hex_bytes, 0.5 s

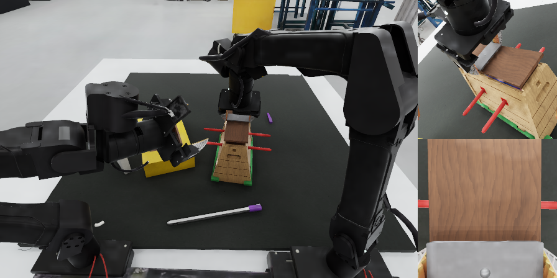R 86 385 547, 7 93 37, 99 -1 -16, 64. L -37 297 398, 70 26 67, 50 48 -72, 90. Camera 563, 0 65 76, 100 0 0

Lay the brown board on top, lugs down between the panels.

7F180881B800800800BE4800800800800800800013
